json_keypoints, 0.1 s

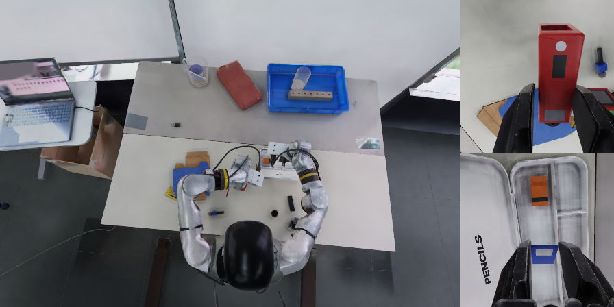R 372 -161 79, 9 20 -98, 99 -14 6, 21. L 253 27 132, -10 9 -99, -97 20 11, 26. Camera 43 50 1084, 32 0 -95, 3 -100 1
{"right": {"points": [361.2, -184.7, 196.2, 352.1, -158.1, 77.8, 392.4, -163.9, 80.4]}, "left": {"points": [264.4, 16.4, 251.4, 230.5, 31.5, 135.0, 275.1, 22.2, 129.8]}}

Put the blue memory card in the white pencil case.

{"right": {"points": [361.5, -184.8, 195.0, 354.5, -158.2, 76.8, 390.0, -163.4, 79.1]}, "left": {"points": [264.3, 16.3, 251.3, 242.9, 28.8, 133.5, 262.4, 24.8, 131.2]}}
